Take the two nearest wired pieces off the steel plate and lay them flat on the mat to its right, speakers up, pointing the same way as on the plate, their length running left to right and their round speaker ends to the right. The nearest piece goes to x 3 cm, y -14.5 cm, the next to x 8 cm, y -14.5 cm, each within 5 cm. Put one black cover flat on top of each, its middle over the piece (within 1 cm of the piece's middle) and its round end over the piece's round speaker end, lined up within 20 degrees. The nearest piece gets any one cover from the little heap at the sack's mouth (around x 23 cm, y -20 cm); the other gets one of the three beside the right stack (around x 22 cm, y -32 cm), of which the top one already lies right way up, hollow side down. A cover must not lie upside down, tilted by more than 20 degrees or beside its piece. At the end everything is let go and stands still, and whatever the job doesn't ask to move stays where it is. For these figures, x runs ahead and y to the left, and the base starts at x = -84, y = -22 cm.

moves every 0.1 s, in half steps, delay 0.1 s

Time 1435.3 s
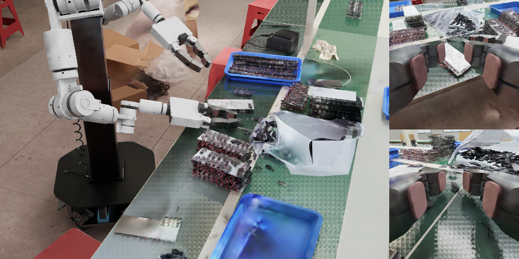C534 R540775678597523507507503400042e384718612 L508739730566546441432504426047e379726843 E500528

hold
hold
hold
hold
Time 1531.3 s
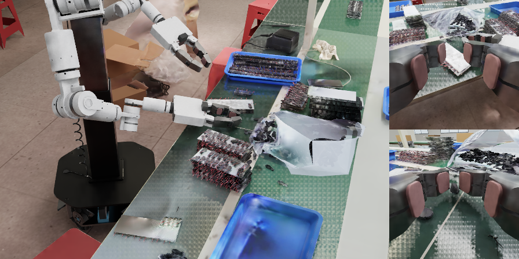C534 R544774678597522504504503400020e385720616 L508739730567546441432504426046e379726843 E500528

hold
hold
hold
hold
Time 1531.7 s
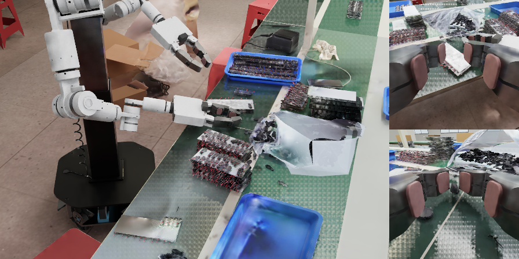C534 R544774678597522504504503400020e385720616 L508739730567546441432504426047e379726843 E500528

hold
hold
hold
hold
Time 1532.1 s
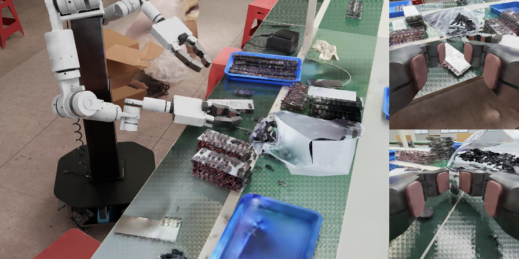C534 R544774678597522504504503400020e385720616 L508739730567546441432504426047e379726843 E500528

hold
hold
hold
hold
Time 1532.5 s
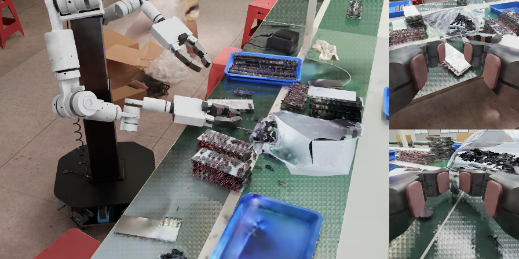C534 R544774678597522504504503400020e385720616 L508739730567546441432504426047e379726843 E500528

hold
hold
hold
hold
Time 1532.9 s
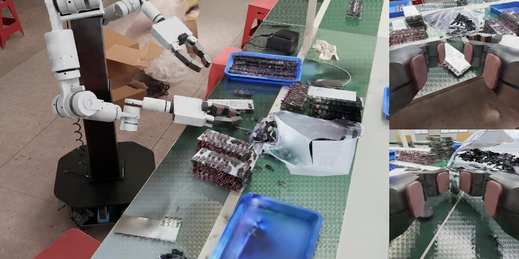C534 R544774678597522504504503400020e385720616 L508739730567546441432504426048e379726843 E500528

hold
hold
hold
hold
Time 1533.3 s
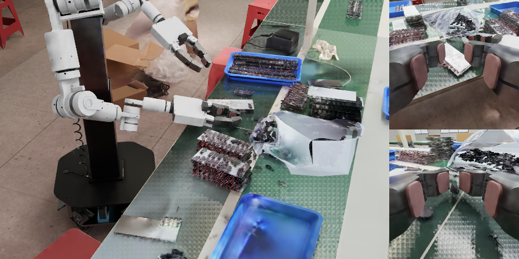C534 R544774678597522504504503400020e385720616 L508739730567546441432504426048e379726843 E500528

hold
hold
hold
hold
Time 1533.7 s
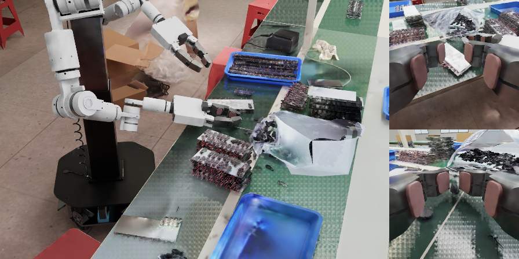C534 R544774678597522504504503400020e385720616 L508739730567546441432504426048e379726843 E500528

hold
hold
hold
hold
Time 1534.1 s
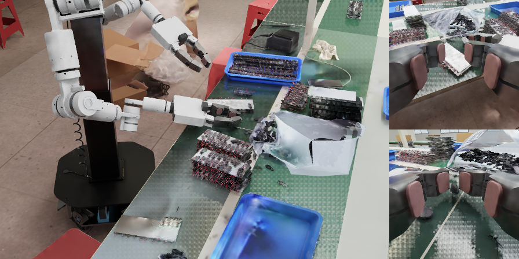C534 R544774678597522504504503400020e385720616 L508739730567546441432504426047e379726843 E500528

hold
hold
hold
hold
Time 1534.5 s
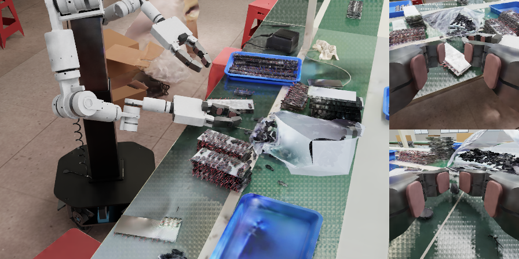C534 R544774678597522504504503400020e385720616 L508739730567546441432504426047e379726843 E500528

hold
hold
hold
hold
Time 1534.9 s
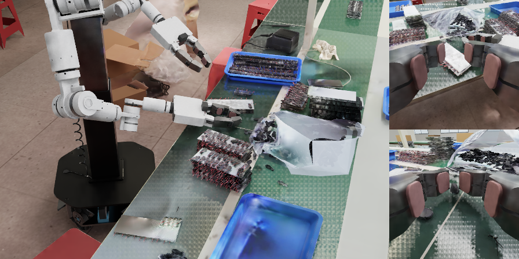C534 R544774678597522504504503400020e385720616 L508739730567546441432504426047e379726843 E500528

hold
hold
hold
hold
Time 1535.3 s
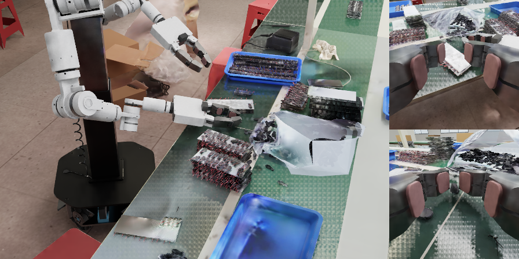C534 R544774678597522504504503400020e385720616 L508739730567546441432504426046e379726843 E500528

hold
hold
hold
hold
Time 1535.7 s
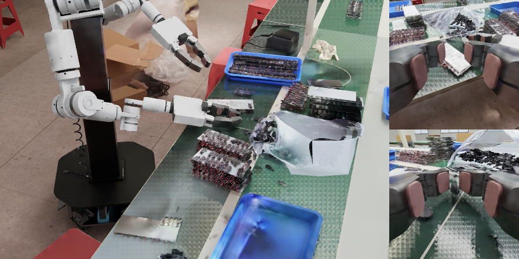C534 R544774678597522504504503400020e385720616 L508739730567546441432504426046e379726843 E500528

R496488499500496500500
R492476501500492502500
R492472497500490502500
R491472495500490502500
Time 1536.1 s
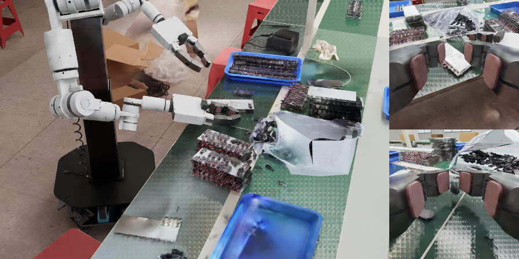C534 R543772679597523507507503400020e385718613 L508739730567546441432504426047e379726843 E500528

R493478495500492502500
R490480501500488502500
R485478506499482504500
R486478502498480504500
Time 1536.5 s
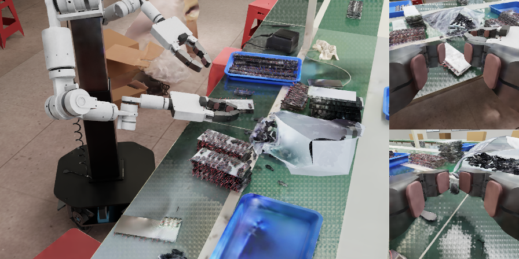C534 R541766679595525517517504401020e383713603 L508739730567546441432504426046e379726843 E500528

R488480502498484502500
R487482504498484502500e502466456
R485482510498482504500
R483484510498482504500
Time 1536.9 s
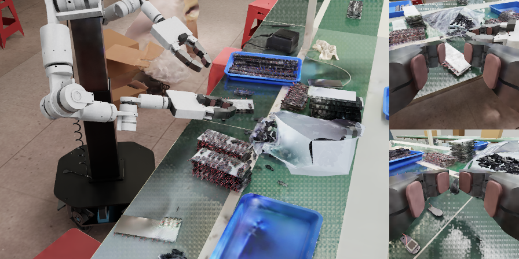C534 R537763681592527530530503405020e384704592 L508739730567546441432504426046e379726843 E500528

R483482510499482504500
R483486508498482504500
R481490508496480501500
R479492509496480501500
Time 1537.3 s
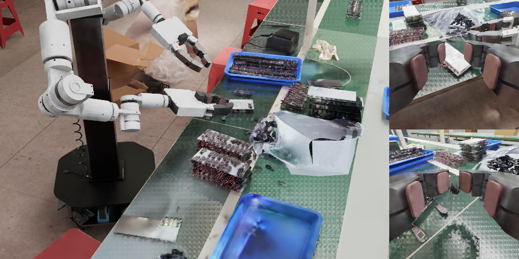C534 R533760683586530541542504409020e388695582 L508739730566546441432504427045e379726843 E500528

R483492504496484501500
R481494506496482501500
R479498509496480501500
R483496506494480501500
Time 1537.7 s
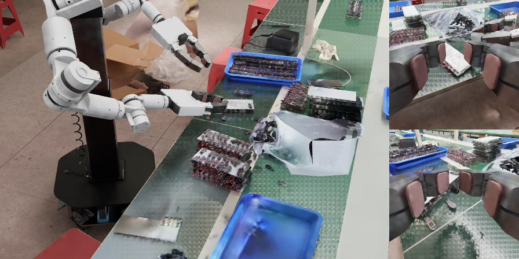C534 R528759686579533552554504416020e396683573 L508739730566546441432504427045e379726843 E500528

R485496506496482501500
R487498504496482499500
R483502508496480499500e511472489
R483502508494480499500
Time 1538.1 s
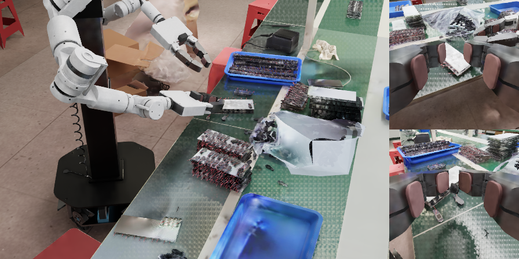C534 R523760689570535562565505424020e403673568 L508739730566546441432504427045e379726843 E500528

R487500508494482499500
R487504508494482499500
R485508510494480499500
R480512512496478501500
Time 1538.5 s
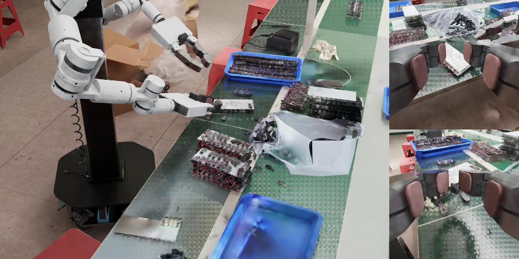C534 R519762691561538570575503433020e405671567 L508739730566546441432504427045e379726843 E500528

R487510508496482501500
R491512505496486501500
R491514509498486500500
R491516509498486502500
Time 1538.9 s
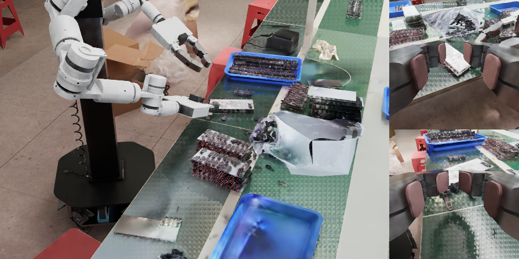C534 R516764692551541576583502444020e407671567 L508739730566546441432504427045e379726843 E500528

R495512507498486502500
R495512505498488500500e500526512
R498508504500494500500e491526511
R493510505500496502500
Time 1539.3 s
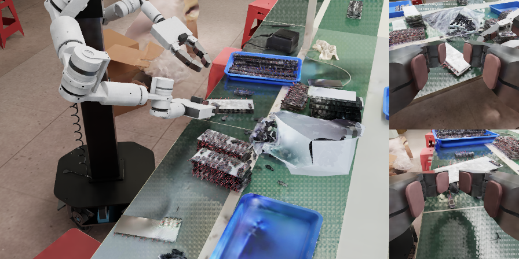C534 R515766694543542580587502452020e409674569 L508739730567546441432504426045e379726843 E500528

R496512503
R498514502500496500500
R498512502e490526513
R500508502500498500500e486528512
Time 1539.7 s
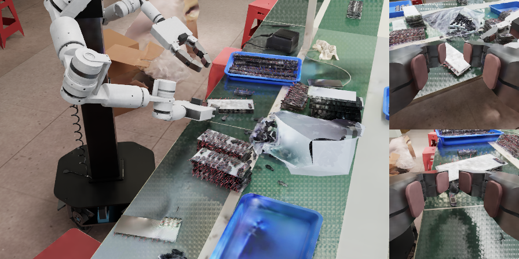C534 R514769694541543581589502454020e409677570 L508739730567546441432504426046e379726843 E500528

R496510503500498500500
R496510503498496500500
R500508502
R500506502e495516509
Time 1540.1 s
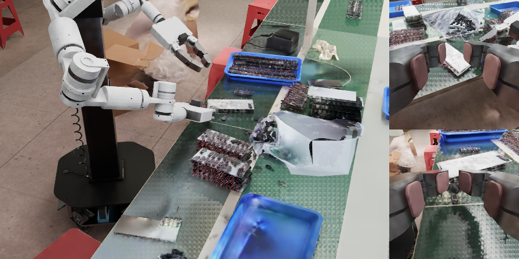C534 R513771694539543581590502456020e408680572 L508739730566546441432504426045e379726843 E500528

R498506502e493518509
R498506502500498502500
R498504502
R502502502
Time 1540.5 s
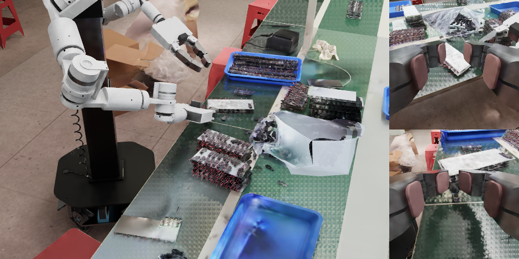C534 R513773695538544581590502457020e407682573 L508739730566546441432504426046e379726843 E500528

R500504502
R498506502500498500500
R500506502
R500504500
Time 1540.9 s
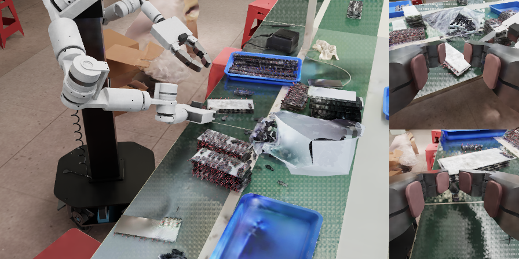C534 R513773695537544582590502457020e408683574 L508739730566546441432504426047e379726843 E500528

R500504500500498500500
R500504502e499512508
R500504502e497512508
R498504502
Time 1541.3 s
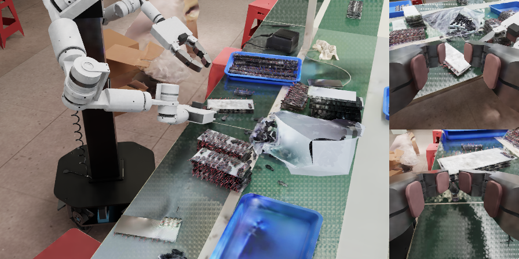C534 R513774695537544582591502458020e408684575 L508739730567546441432504426047e379726843 E500528

R498504500
hold
hold
hold
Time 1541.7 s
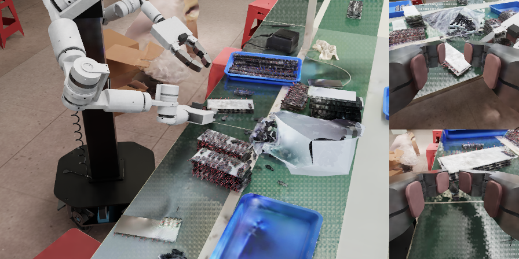C534 R513775695537544582591502458020e408685575 L508739730567546441432504426047e379726843 E500528

hold
hold
hold
hold
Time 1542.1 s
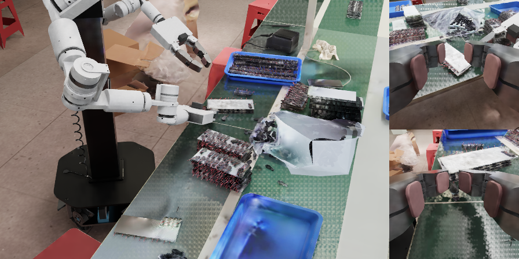C534 R513775695537544582591502458020e408685575 L508739730567546441432504426048e379726843 E500528

hold
hold
hold
hold
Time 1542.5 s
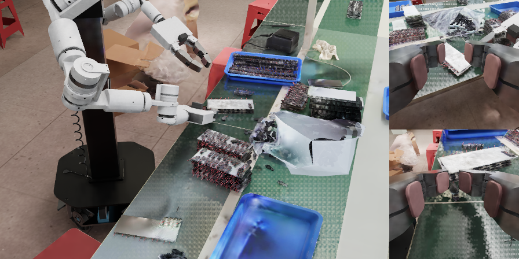C534 R513775695537544582591502458020e408685575 L508739730567546441432504426048e379726843 E500528

hold
hold
hold
hold
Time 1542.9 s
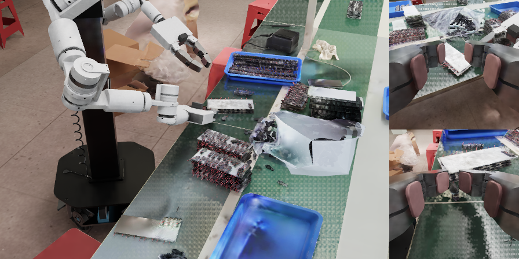C534 R513775695537544582591502458020e408685575 L508739730567546441432504426048e379726843 E500528

hold
hold
hold
hold
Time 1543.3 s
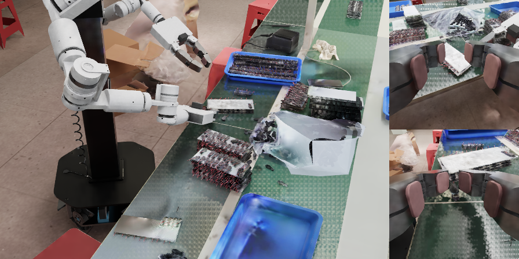C534 R513775695537544582591502458020e408685575 L508739730567546441432504426048e379726843 E500528

hold
hold
hold
hold
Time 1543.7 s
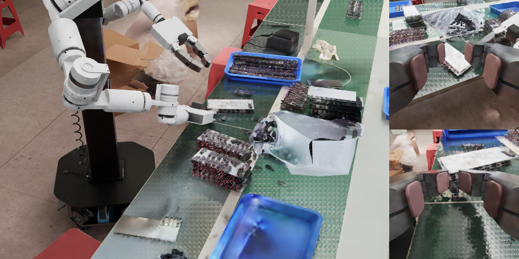C534 R513775695537544582591502458020e408685575 L508739730567546441432504426047e379726843 E500528

hold
hold
hold
hold
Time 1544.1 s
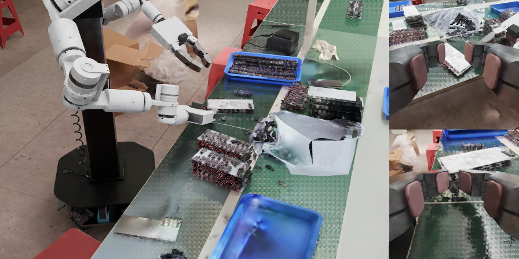C534 R513775695537544582591502458020e408685575 L508739730567546441432504426047e379726843 E500528

hold
hold
hold
hold
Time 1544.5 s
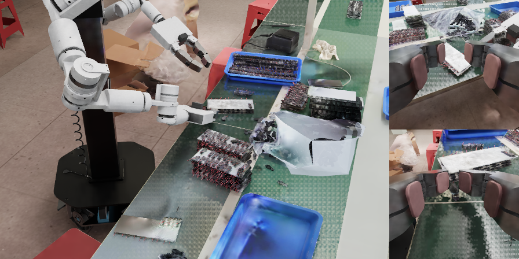C534 R513775695537544582591502458020e408685575 L508739730567546441432504426047e379726843 E500528

hold
hold
hold
hold
